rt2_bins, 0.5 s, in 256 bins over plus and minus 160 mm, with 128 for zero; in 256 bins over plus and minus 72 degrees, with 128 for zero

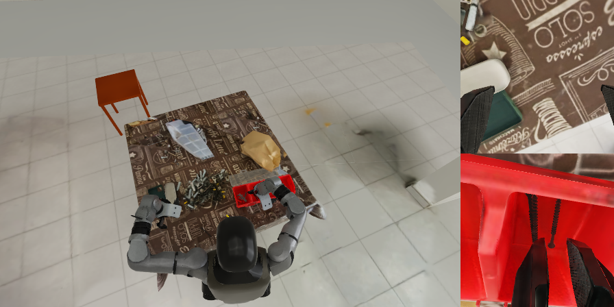R 339 -125 38, 24 11 -96, -35 94 2, 15. L 213 278 128, -3 -17 -98, -99 17 0, 81. Camera -95 29 1126, 53 -3 -85, -6 -100 0

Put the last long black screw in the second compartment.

0 116 134 162 127 128 131 185 128 128 128 128 128 128 0
